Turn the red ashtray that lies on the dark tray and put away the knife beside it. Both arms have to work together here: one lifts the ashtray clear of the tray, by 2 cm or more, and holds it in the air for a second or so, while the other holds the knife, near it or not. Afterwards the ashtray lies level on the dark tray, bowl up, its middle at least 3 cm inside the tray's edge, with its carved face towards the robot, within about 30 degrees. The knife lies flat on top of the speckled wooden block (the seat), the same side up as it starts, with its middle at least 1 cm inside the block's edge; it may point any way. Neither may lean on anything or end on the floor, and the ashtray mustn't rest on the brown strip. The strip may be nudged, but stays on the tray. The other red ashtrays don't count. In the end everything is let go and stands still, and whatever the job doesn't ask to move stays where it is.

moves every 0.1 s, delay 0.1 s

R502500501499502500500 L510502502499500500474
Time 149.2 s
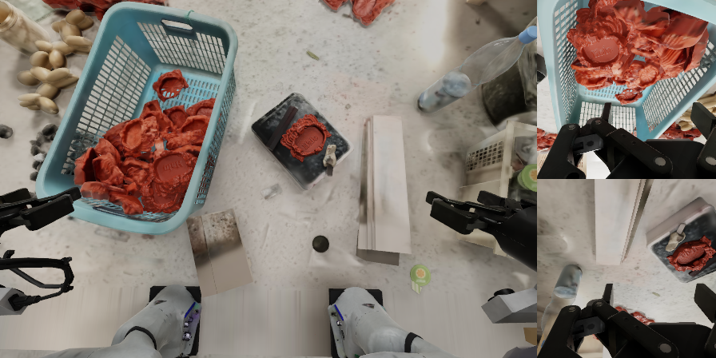C581 R579600261498588547400499497088e569555112 L398596260497587549400499497088e416555110

R504500502497504501500 L519505505497501500474
R509500504495508502500 L538509510495501500474
R513500506492512502500 L555513515493501499488
R518498508490516503500 L571516519490502499500
R520497510488518503500 L580517523489502499500
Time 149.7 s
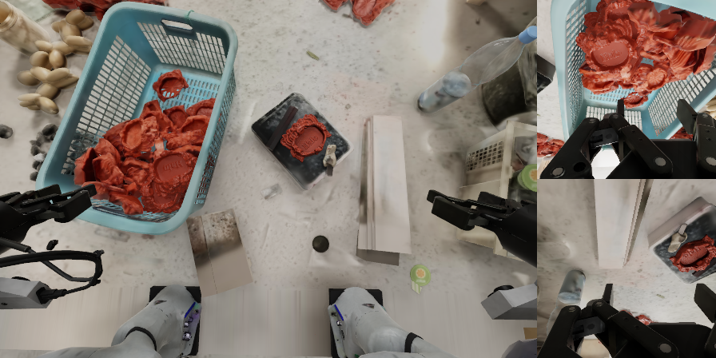C581 R581601262499590543400497505088e568552115 L410600262497589545400497498062e415551114

R521497511487519503500 L584517526488502498500
R520497512487519503500 L585516528487502498500
R519497513487520504500 L585517529487502498500
R519497513487520504500 L586518529487502498500
R518497512487520504500 L587520529488502498500
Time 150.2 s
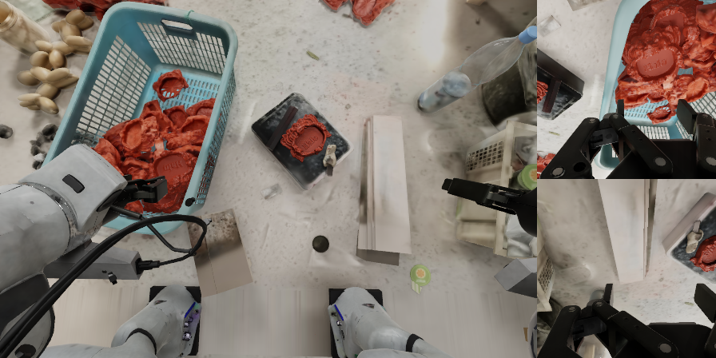C581 R590601264504596528405495530088e564542128 L442609269497595532400496502062e416538133

R518496512487519505500 L587522529488502498500
R518496512487519505500 L587523528488501497500
R517496513487519505500 L587524529489501497500
R516496513487520505500 L587525529489501497500
R516496514488520505500 L587526529490501497500
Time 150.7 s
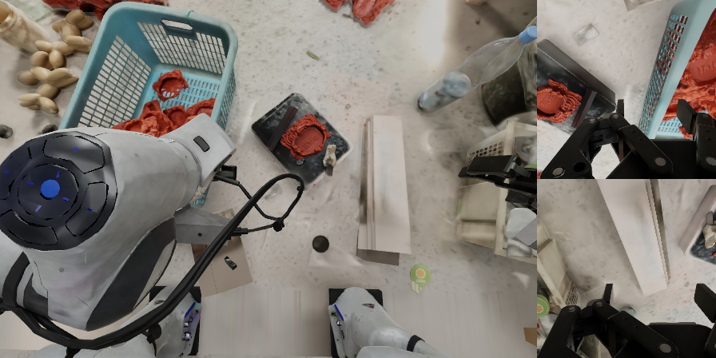C581 R596601267505599514413497550088e563535140 L470617276498598521400497505062e421530156

R514496513489518505500 L586528529491501498500
R512496512490516505500 L583529530492501499500
R508496510492513505500 L582530531492501500500
R505495509494511504500 L582531531493501500500
R501495506496508503500 L581532531493501501500
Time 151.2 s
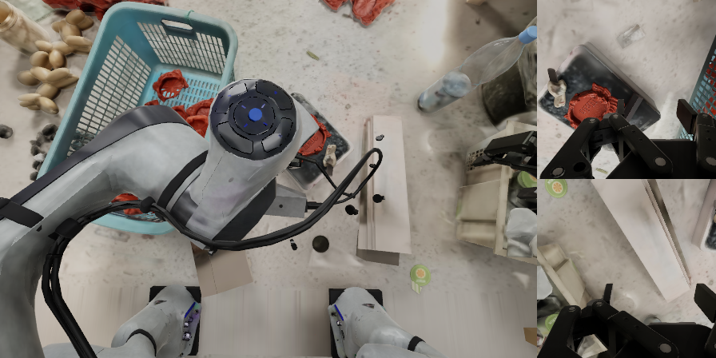C581 R602602270502600502424501565088e565530152 L503630283501599511400500508062e430532188

R498495504497505503500 L581532531492501501500
R496495502499503502500 L580535530493500501500
R496495502499503502500 L580537531493500501500
R496495501500503502500 L573544528494500501500
R496496501500502502500 L567550527495500501500
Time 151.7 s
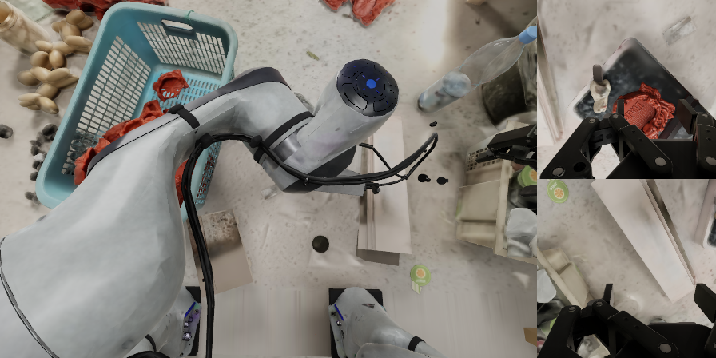C581 R602601270501600500425501567088e565529155 L531644290502600502401501510062e440545213

R497496501 L551549522497499502500
R498498501 L538546518
L523531514
L513518511
L506504510
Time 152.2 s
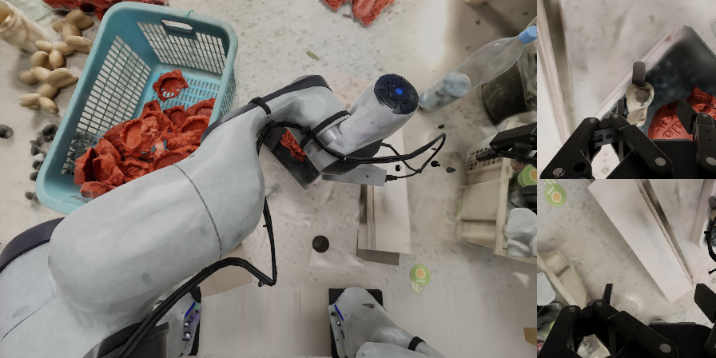C581 R601600270500600501426500567088e564529155 L543661292501600498400502510062e450558225

L502496509503500502500
L500494507503500502500
L500495506502500502500
L499496505
L499496505
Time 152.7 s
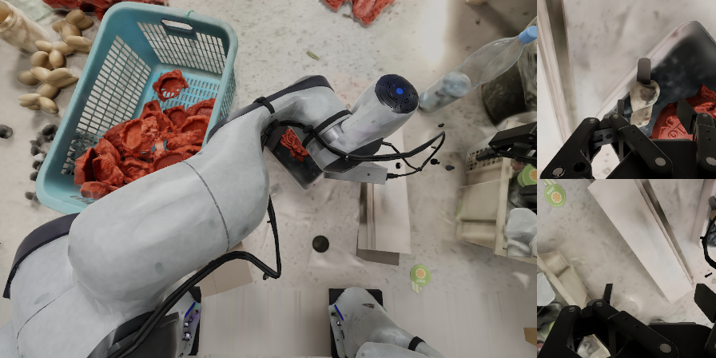C581 R602600271500600500426500567088e565529156 L543660294501600499400501510062e451560226

L500497504
L501498502
hold
hold
L500502501
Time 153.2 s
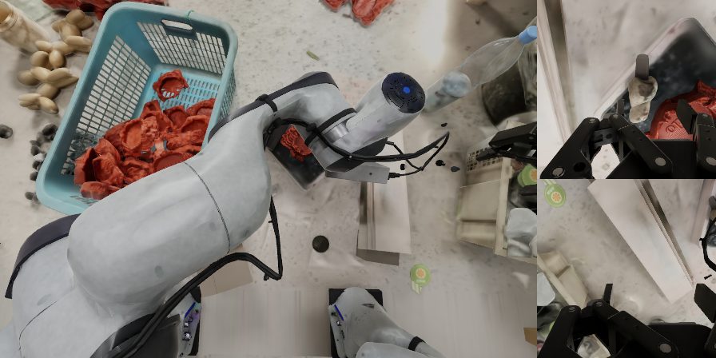C581 R602600271500600500426500567088e565529156 L544659295500600500400500510062e452560226

hold
hold
hold
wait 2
L500504499500499500508
L500509499500499500508
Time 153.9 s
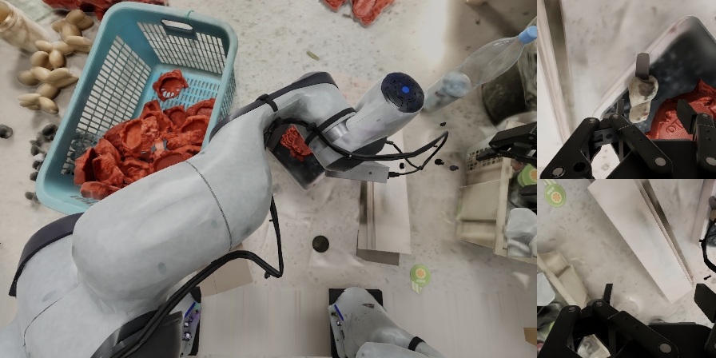C581 R602600271500600500426500567088e565529156 L544660295500600500400500509066e452561226

L500518499500498500508
L501525500
L502532501501497499500
L503536501501497499500
L503534501501497499500
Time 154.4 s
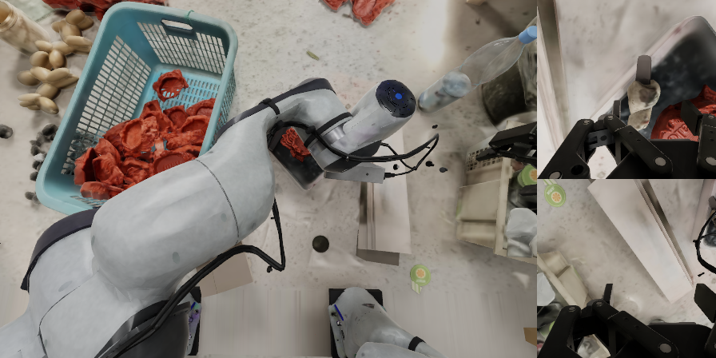C581 R602600271500600500426500567088e565529156 L543669295499600499400499506070e453564228

L502530500501497499500
L502520500
L501512501
L501505501
hold
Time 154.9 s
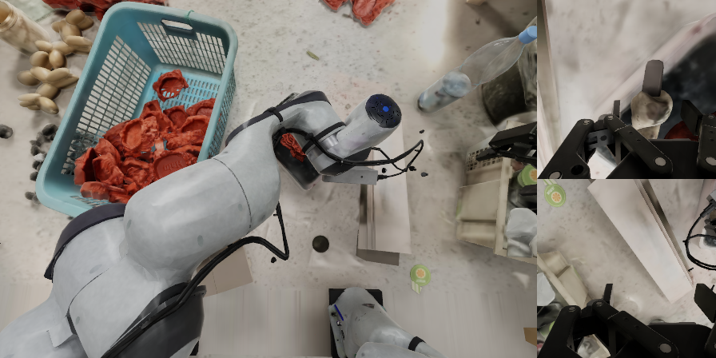C581 R602600271500600500426500567088e565529156 L544676295499600499400499504070e455567229

hold
hold
hold
hold
L498501498
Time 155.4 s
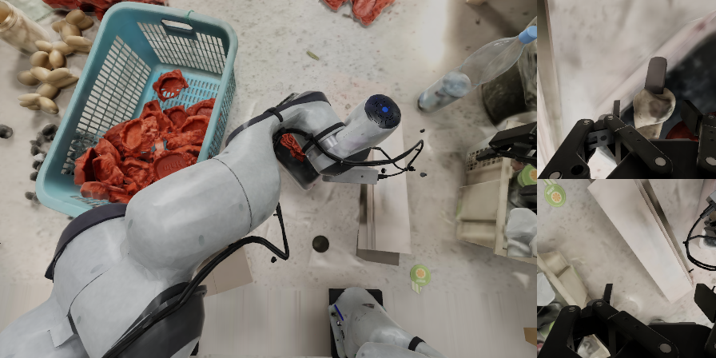C581 R602600271500600500426500567088e565529156 L544676295500600500400500504070e455567229

L498500498
L498499499
L498498499
L498497500
L498497499
L498498499
L498498499
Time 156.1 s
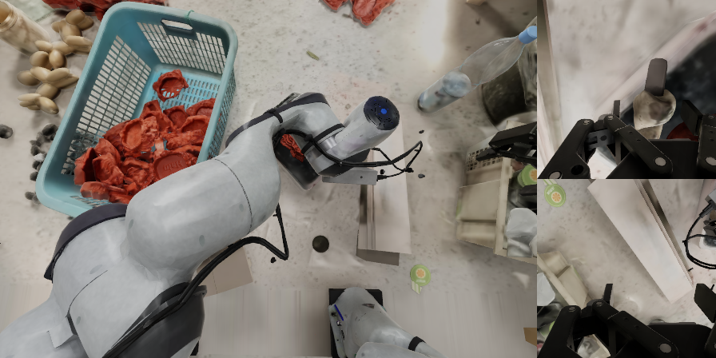C581 R602600271500600500426500567088e565529156 L544676295500600500400500504070e455567229

hold
hold
hold
hold
hold
R500500500500500500478 L501501500500500499460
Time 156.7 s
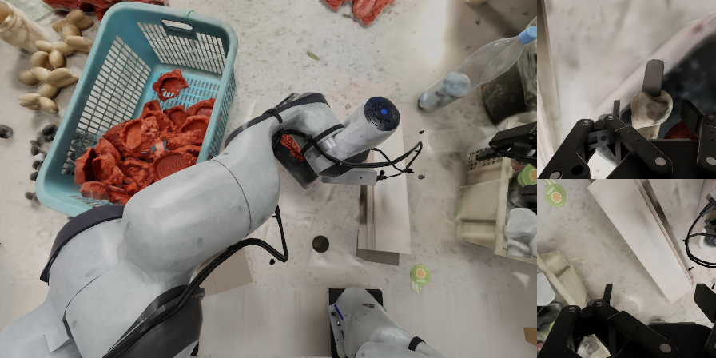C581 R602600271500600500426500567088e565529156 L544676295499600500400499504070e455566229

R500500500500500500478 L501500500500500499460
R500500500500500500478 L501500500500500500460
R500500500500500500492 L500500500500500500460
L500500500500500500460
L500500500500500500460
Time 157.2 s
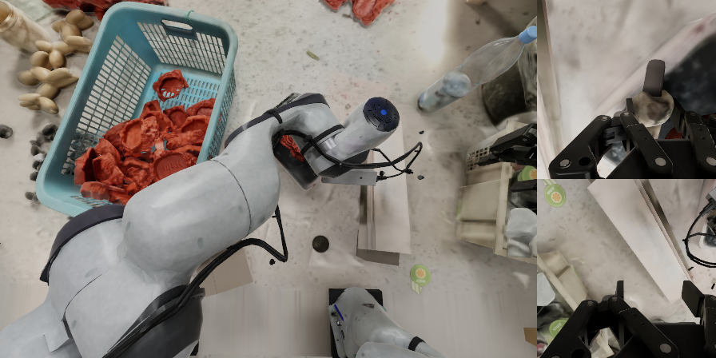C581 R602600271500600500426500567065e565529156 L544676295500600500400500504044e455566228

L500500500500500500460
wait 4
L500490500
L500480500
L499461500
L499445499
L486436487
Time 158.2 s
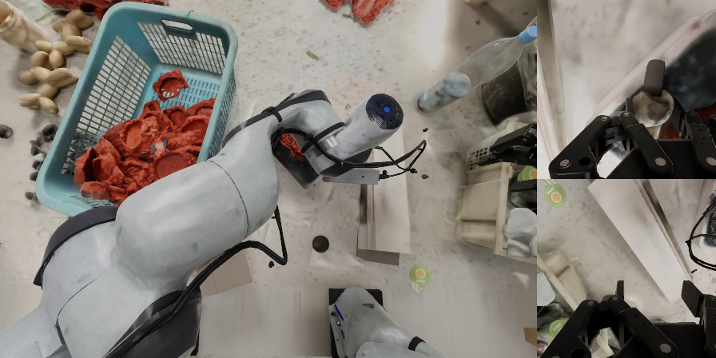C581 R602600271500600500426500567065e565529156 L544669296500600503400500504044e453562226

L475433476
R492504505 L456452461496500499490
R484508510 L439473448496501499490
R467516519 L428490441496501500490
R454525527 L425498438497501499490
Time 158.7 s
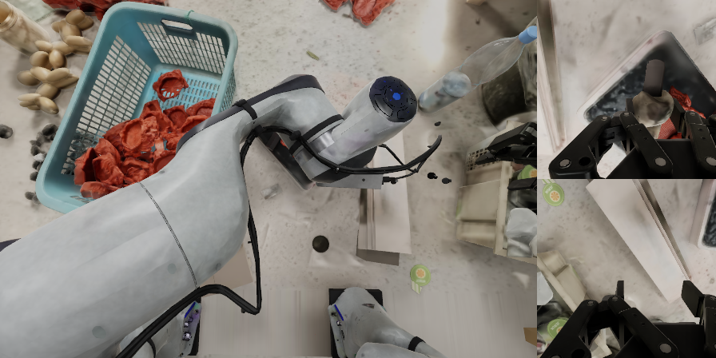C581 R599601272500600501426499567065e565529157 L530653288499600502400499503044e443547215

R442533535 L425500437497501498490
R436538539 L426497438
R433541542498502501500 L427495440
R433541543498502501500 L428493442
R434540543498502501500 L430492444
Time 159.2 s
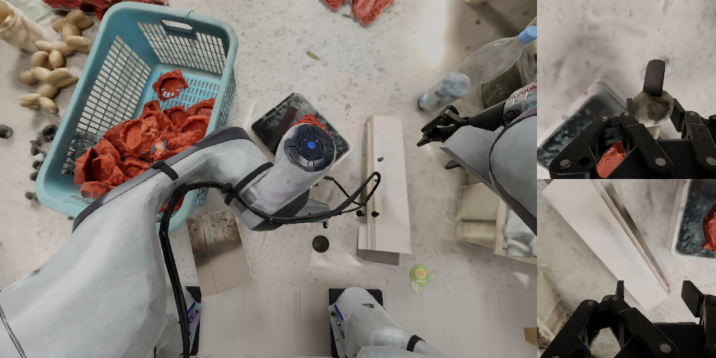C581 R573614287501600502426499567065e565528167 L499655265498600498400498503044e430532190

R434538544498502501500 L432491445502501498490
R433537546498502501500 L433491447502501498490
R432537547497502501500 L434490448503501497490
R432537548497502501500 L437490450503501496490
R433538549497501501500 L440490451503502496490
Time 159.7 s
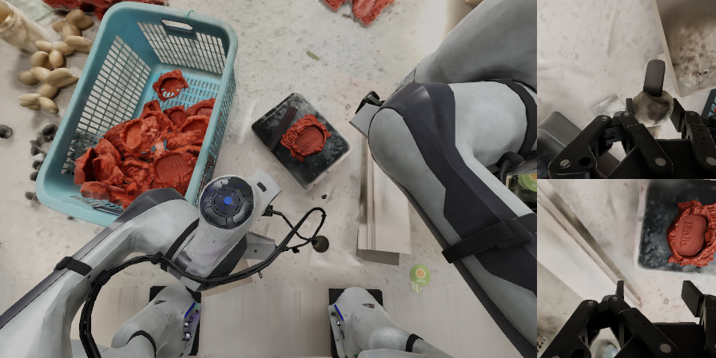C581 R550625300500600502427499568065e564529183 L474656249496600498400496502044e423529165

R436541549 L453493458503502496490
R439544548 L464496463502502495490
R444552546 L482499474501503495490
R447557543 L496500484501503495490
R460557536 L507498493500503495490
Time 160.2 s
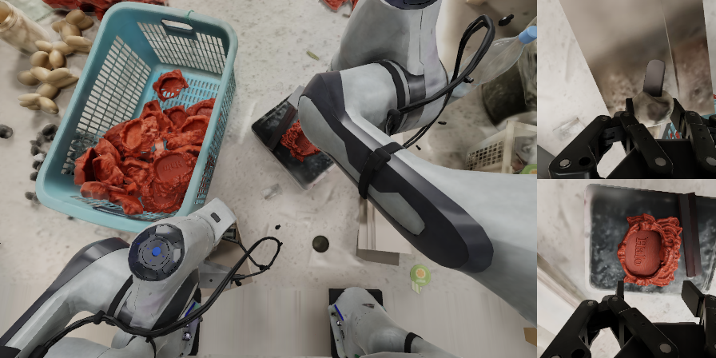C581 R526639314498600501427498568065e562534204 L455658237495600500400495502044e416532144

R471554529 L514495499500503495490
R484541521 L516493501500503494490
R493529515 L517492502500503494490
R499515511 L516493502500503494490
R502507508501501497500 L516493501500503495490
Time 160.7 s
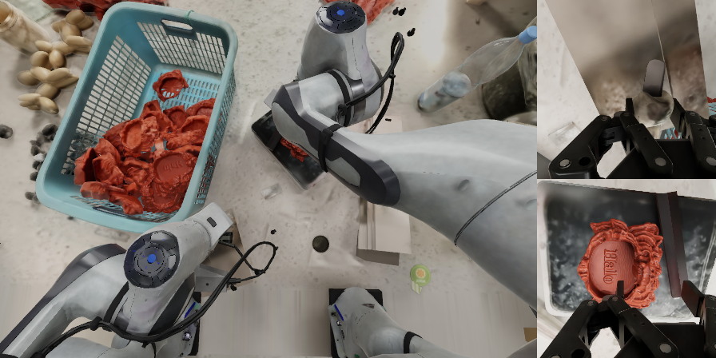C581 R518654320498600499427499568065e560541217 L455658236496600500400496502044e415533142

R503504506501501497500 L514493501500502496490
R503504505501501497500 L510493502500501497490
R503505504 L506494502
R503505504 L502496502
R502505503
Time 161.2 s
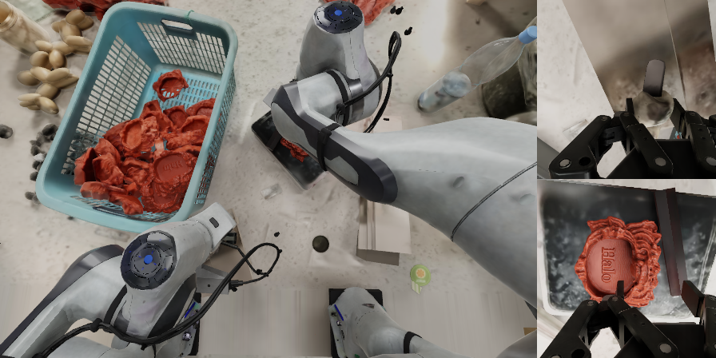C581 R518654321500600500427500569065e560542218 L459657237501600501400500504044e414533143

R501504503
R500503503 L499500498
R500502502 L499500498
L499500498
hold
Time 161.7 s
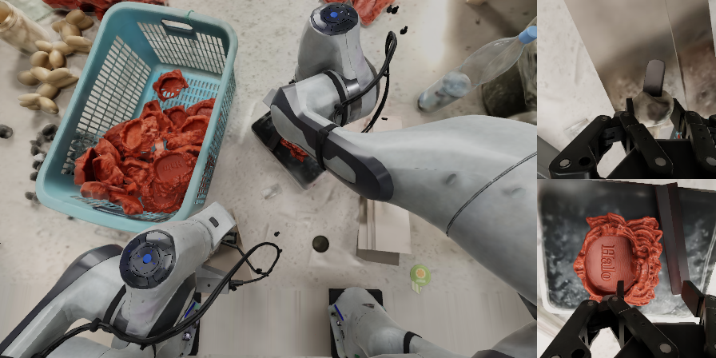C581 R518655322500600500427500569065e560542219 L459657236500600500400500504044e414533143

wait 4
R500504499
R500509498
R499519498500499500500
R498528498
R498536497
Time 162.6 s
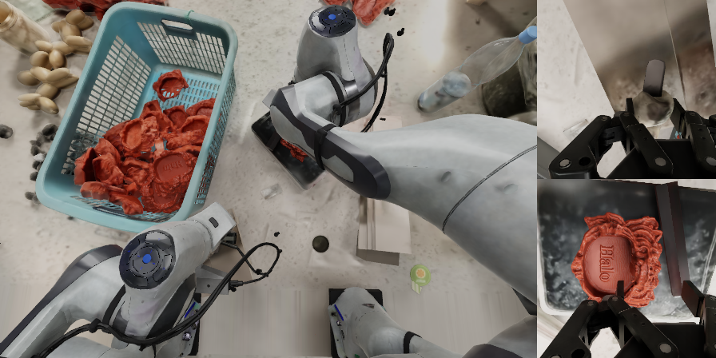C581 R518658322500600500427500568065e559544221 L459657236500600500400500504044e414533142

R499541497
R500538497
R501532497
R501522497
R501514497
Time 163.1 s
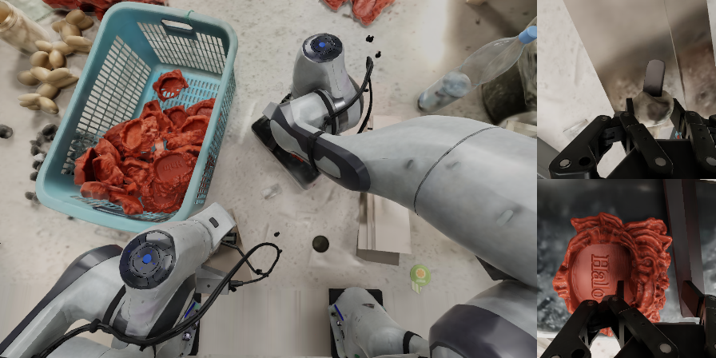C581 R517672322500600500427500568065e558547226 L459657236500600500400500504044e414533142

R501506497
R501502497
R501500497
R502500497
R502500497
R502500497
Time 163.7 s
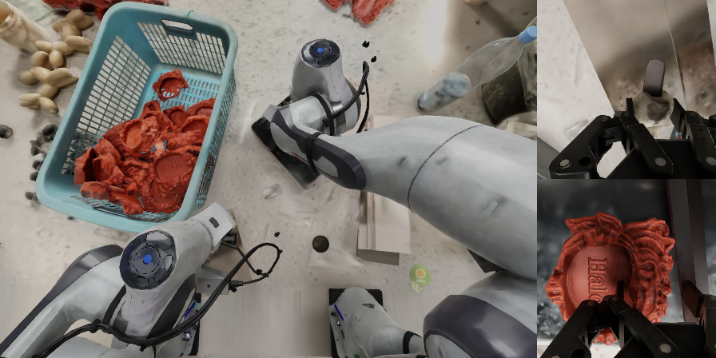C581 R517673322500600500427500568065e558548227 L459657236500600500400500504044e414533142

R502500497
R501499497
R501499498
R501498498
R501497498
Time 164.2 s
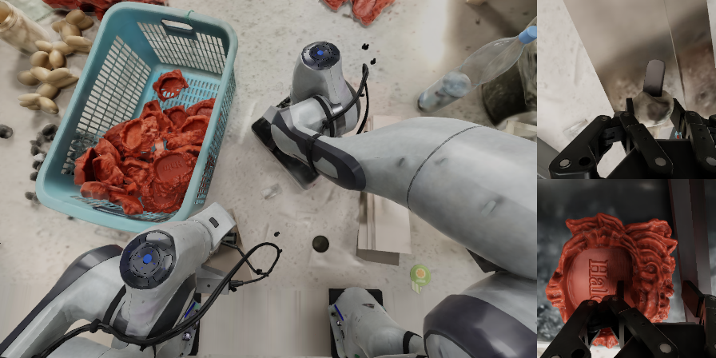C581 R517674322500600500427500568065e558548227 L459657236500600500400500504044e414533142

R501497499
R501497499
R501497499
R501498498
hold
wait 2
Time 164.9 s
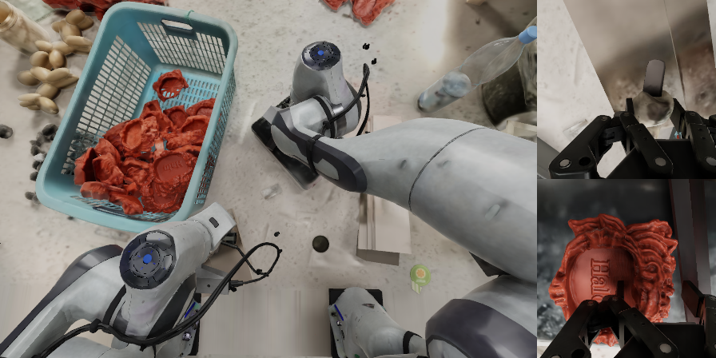C581 R517673321500600500427500568065e558548226 L459657236500600500400500504044e414533142

hold
hold
hold
R500500501500499500460
R500500501500499500460
R500500501500499500460
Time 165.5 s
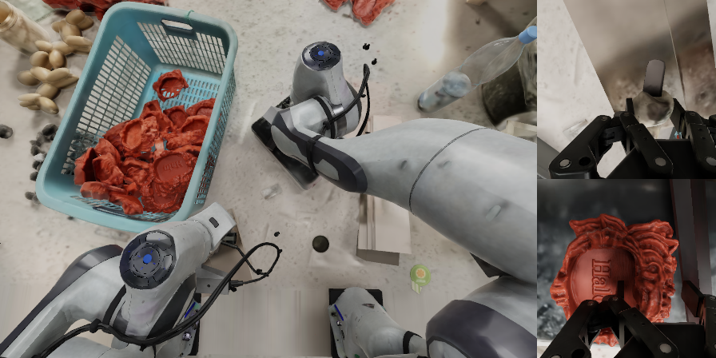C581 R517673321500600500427500568046e558548226 L459657236500600500400500504044e414533142

R500500501500499500460
R500501501499499500460
R500501501500500500460
R500501501500500500460
hold
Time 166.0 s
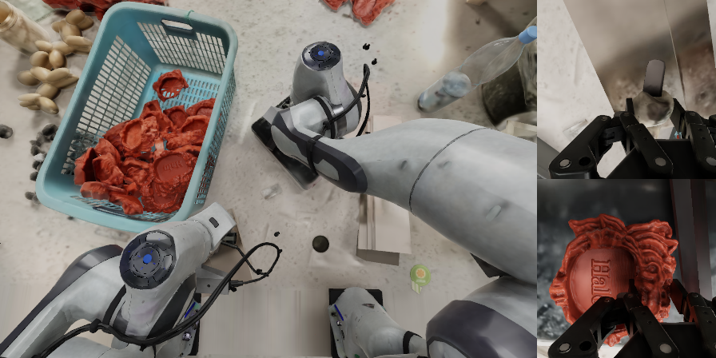C581 R517673321500600500427500568041e558547225 L459657236500600500400500504044e414533142

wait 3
R500493501
R500486501
R500472500500497500490
R501458499499494500490
R504459493499481500490
R506465488499469501490
R507478483499460502490
R509490480498456502490
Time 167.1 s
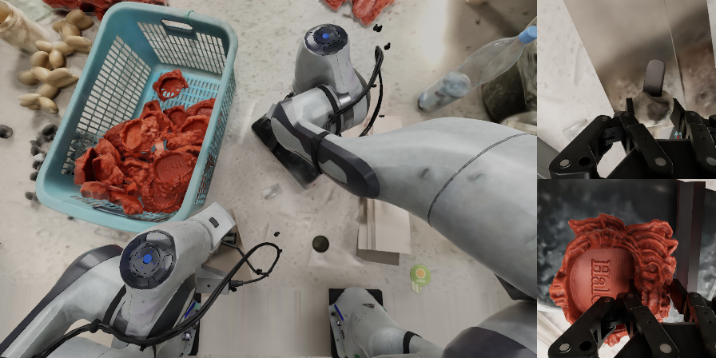C581 R519662321502600501412501547041e560544221 L459657236500600500400500504044e414533142

R509496478498455502490
R508498478498454502490
R507497479499454502490
R507495480500454502490
R507494481501454502490
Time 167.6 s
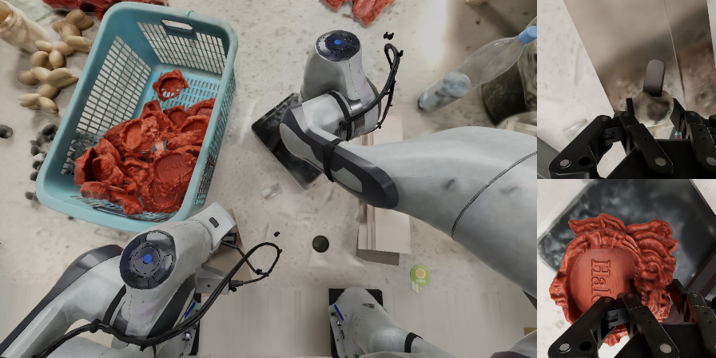C581 R523663315501600499401501488041e563541218 L459657236500600500400500504044e414533142

R508494481501454502490
R509494481501454502490
R509494481501454502490
R509494482502454502490
R509494482502454502490
